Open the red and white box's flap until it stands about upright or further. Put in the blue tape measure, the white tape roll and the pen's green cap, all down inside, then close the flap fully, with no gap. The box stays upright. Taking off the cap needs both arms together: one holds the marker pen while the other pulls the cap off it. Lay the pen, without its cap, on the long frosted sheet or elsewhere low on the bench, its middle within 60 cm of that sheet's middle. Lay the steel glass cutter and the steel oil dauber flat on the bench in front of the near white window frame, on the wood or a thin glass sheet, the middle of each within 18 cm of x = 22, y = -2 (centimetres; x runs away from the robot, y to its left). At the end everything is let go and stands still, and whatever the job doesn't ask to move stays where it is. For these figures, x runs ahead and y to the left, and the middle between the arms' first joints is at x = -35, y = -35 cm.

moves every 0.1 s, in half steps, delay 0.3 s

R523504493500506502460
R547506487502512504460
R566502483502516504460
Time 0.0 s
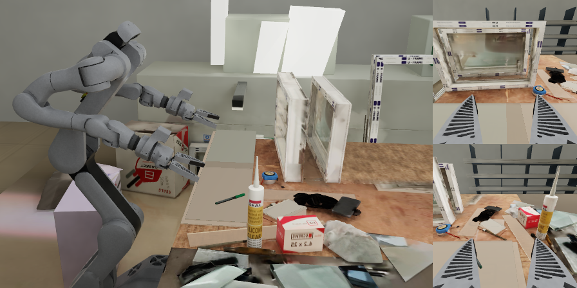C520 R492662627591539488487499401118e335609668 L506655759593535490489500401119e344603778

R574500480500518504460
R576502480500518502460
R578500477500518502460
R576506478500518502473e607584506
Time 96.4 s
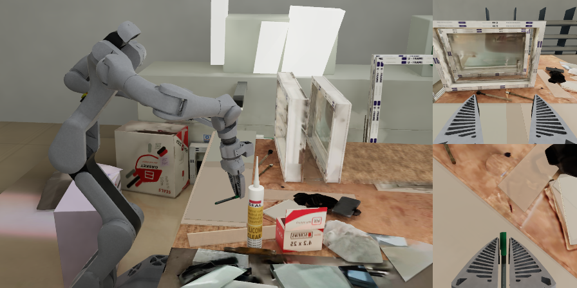C520 R528704663518598512556500417018e462599596 L506655759593535490489500401111e344603778

R500500500500500500495 L500500500500500500488
R500500502500500500495 L500500500500500500488
R500498500500500500504 L500500500500500500488
L500500500500500500488
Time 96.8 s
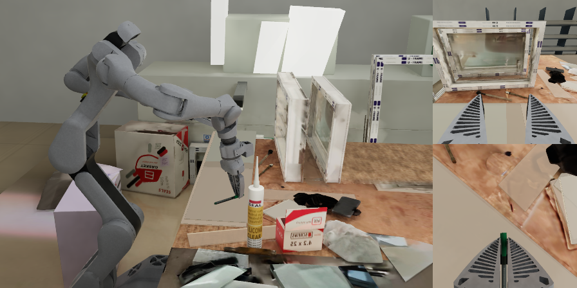C520 R527704663518598512556500417010e463599597 L506655759593535490489500401090e344603778

L500500500500500500488
L500500500500500500488
L500500500500500500488
L500500500500500500488
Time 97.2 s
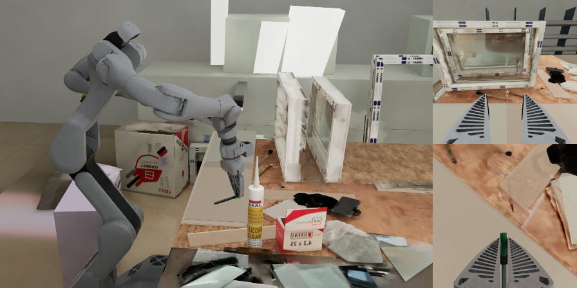C520 R527704663518598512556500417010e463599597 L506655759593535490489500401072e344603778

L500500500500500500488
L500500500500500500488
L500500500500500500489
L500500500500500500495
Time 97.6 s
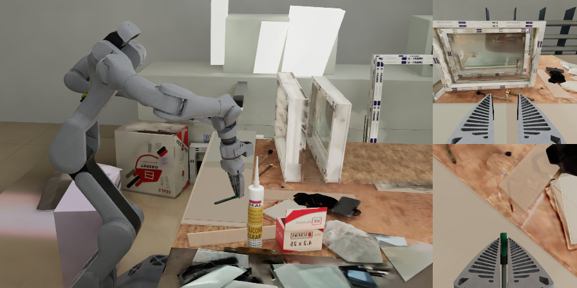C520 R527704663518598512556500417010e463599597 L506655759593535490489500401049e344603778

hold
hold
hold
hold
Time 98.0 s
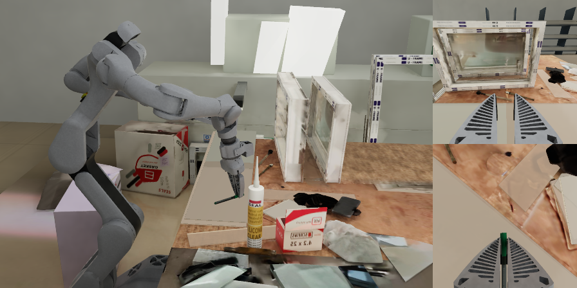C520 R527704663518598512556500417010e463598597 L506655759593535490489500401036e344603778

R502478504502504500500 L504510479498502504500
R505458506504508500500 L505518457497506506500
R518460516508520497500 L510522445497508508500
R525472525514530496500 L510524441497508508500
R525484529516534496500 L511522438495510509500
R521494528516534496500 L511524438495510509500
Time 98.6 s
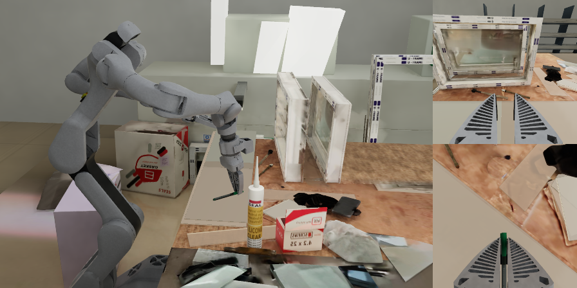C520 R527700664518598513552502415010e462597596 L506658754592538487486498401036e346607779

R521496530518534498500 L513522436495510507500
R521496530518536500500 L513524438495508507500
R521498530518536500500 L512526440495508509500
R519498530518534500500 L512526440497510508500
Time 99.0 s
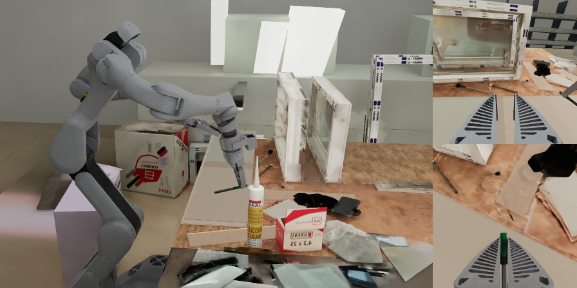C520 R531696669523596518532510406010e460598594 L508664741588543479480493402036e352617780

R519498528518534500500 L514526440497510506500
R519496528520534500500e489504493 L514526440495508507500
R519498530520534502500e491502495 L512526440495508509500
R523494528520534502500 L512526440495510509500
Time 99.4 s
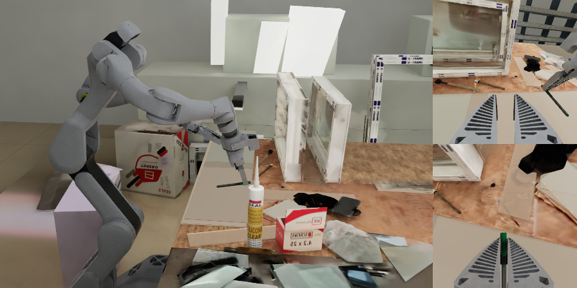C520 R535695675528593524509522403010e457601593 L509669728584547472475488404036e359627780

R523494530520532502500 L514526440495510507500
R519496530521532504500 L513526436495510507500
R519496526521530504500 L515526438495508507500
R517498526518528502500 L518528440493508507500
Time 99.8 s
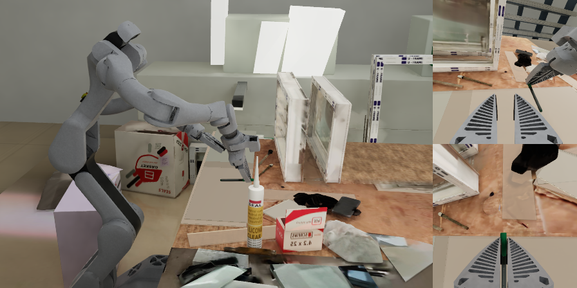C520 R539694681532590530486535407010e455603592 L511675717579551465469483406036e368636777

R510500515510516501500 L524532445494506505500
R503500508504506502500e504490500 L529534449496506504500
R505498506e508484497 L521520470
R512492501 L522518477
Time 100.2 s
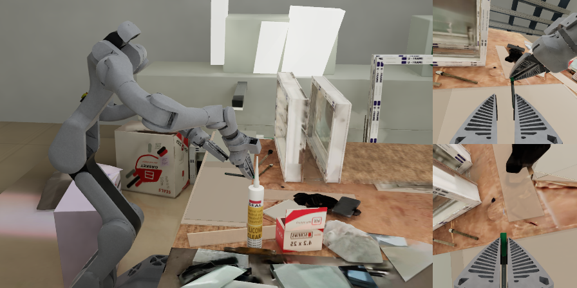C520 R542694685536587534470545416010e454606592 L514680706574553459465479409036e376643774

R510496499 L522524477
R504500500 L524522479498500500500
L519514486
L517510488
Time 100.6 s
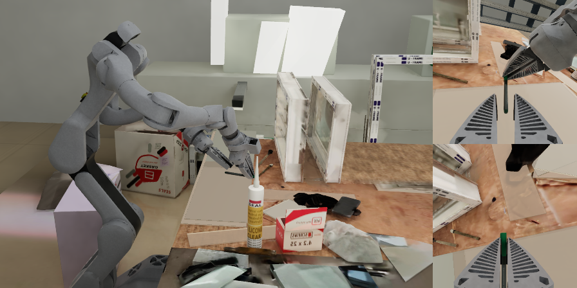C520 R541693686536587535468546418010e455604592 L518686699572554456463476410036e383647771

Re504484498 L515508490
Re506482495 L513508491
R506492499 L511506491
L509504491
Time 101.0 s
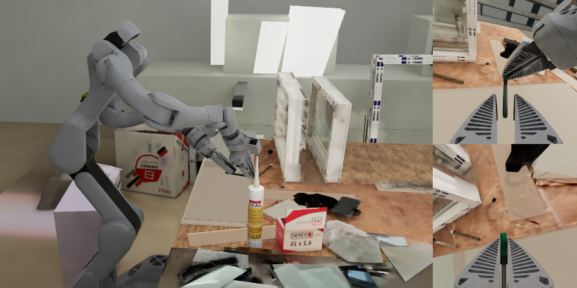C520 R541694686536587534467546418010e455604592 L521690696572554456463476410036e387649769

L509504493
L510504495
L510504495
L508502495
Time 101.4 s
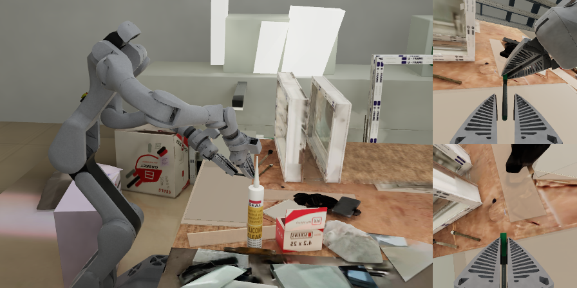C520 R542693686537586534467547418010e455603592 L523692695572554456463476410036e389650768

L506500495
Re504488498 L504498498
Re504488498
R506494501
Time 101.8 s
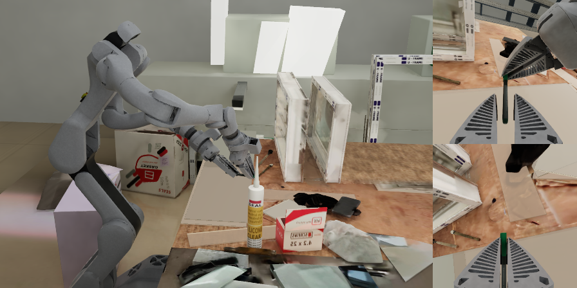C520 R542693686537586534467547418010e456602592 L524693694572554456463476410036e390650767

hold
hold
hold
hold
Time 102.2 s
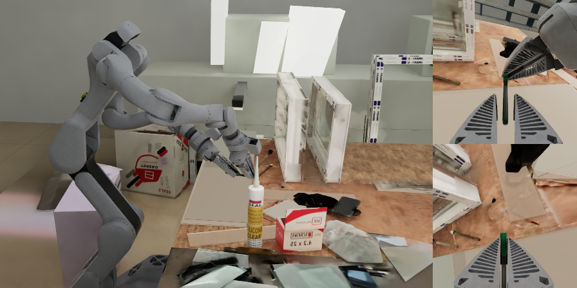C520 R542693686537586534467547418010e456601592 L525693694572554456463476410036e390650767

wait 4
L500500500500502500493
L500500500500502500493
L500502502500500500486
L498502502500500500486
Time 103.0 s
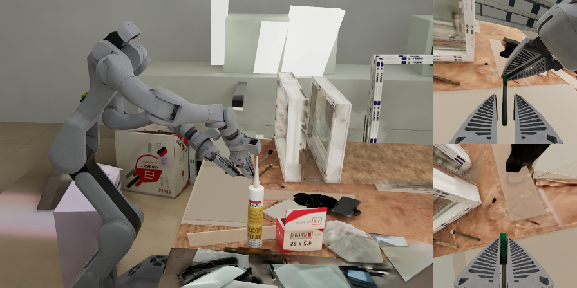C520 R542693686537586534467547418010e456601592 L525693694572554456463476410034e390650767

L498502502500500500486
L500502502500500500490
L500500500500500500493
L500500498500500500494
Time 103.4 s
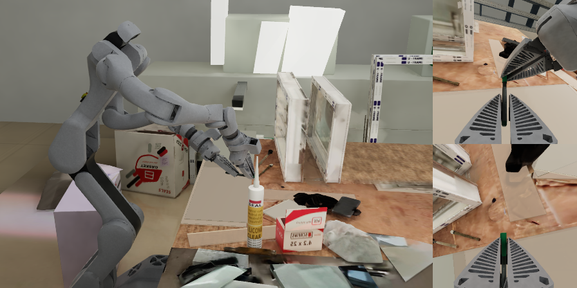C520 R542694686537586534467547418010e456601592 L525693694572554456463475410013e390650768

L500500498500500500495
L500500500500500500495
hold
hold
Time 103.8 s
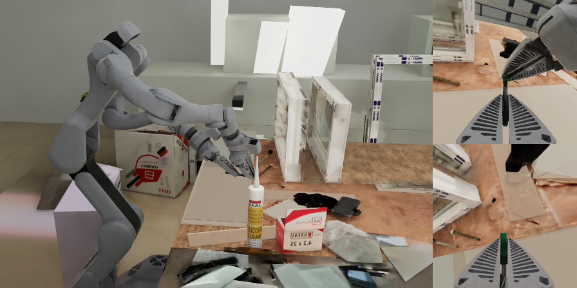C520 R542694686537586534467547418010e456601592 L525693694572554456463476410009e390650768

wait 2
R523500491
R546500481
R565496467496496496500
R559492465494492497500
R543484453487480493500
R528478447479470490500
R518478440475468491500 L492506503506500497492
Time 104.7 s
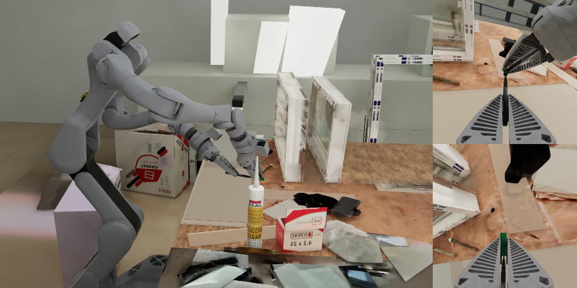C520 R551694681537587534468546417010e459600594 L525693694572554456463475410009e390650768

R516476440477468490500 L484516504511500495492
R515476438477466490500 L476522503515500494492
R515478434475466493500e508484501 L474528503517500494492
R515478436475468493500e511486505 L474526505517502494492
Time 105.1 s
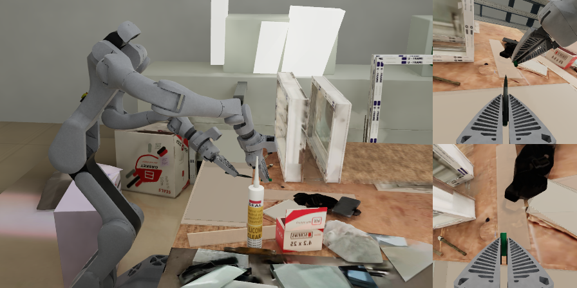C520 R556690671536589529487535407010e462595594 L524693694573554457463478410009e389650768

R512482440477468494500 L474528505517502494492
R513482438475466497500 L474526505517500494492
R513482436475466497500 L474526503515500494492
R513482438475466497500 L484516502510500497492
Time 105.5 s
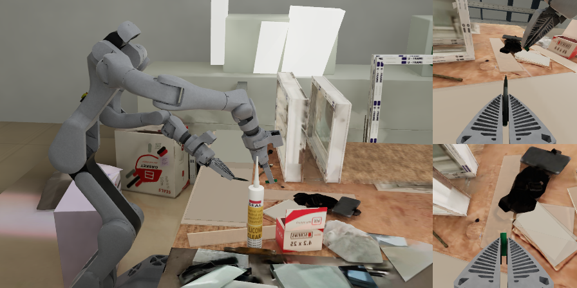C520 R560686659535591522511519403010e464590595 L520697694575555463462491408009e386648770

R511484434475466497500 L492508501
R511484434475466497500
R509486435478468498500 L498504500
R511488436478468498500 L498504500
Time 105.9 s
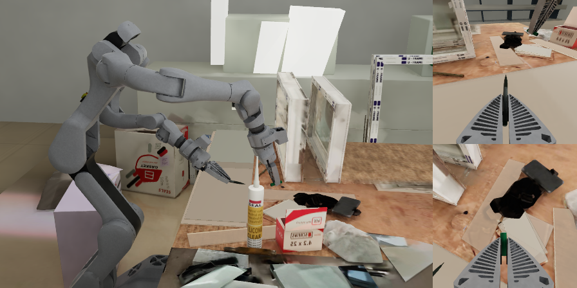C520 R563683647534593515535503406010e466585596 L516700695577555468462499408009e384647772

R511488434476466499500
R511488434476466501500
R513486438478466500500
R520484441480468498500
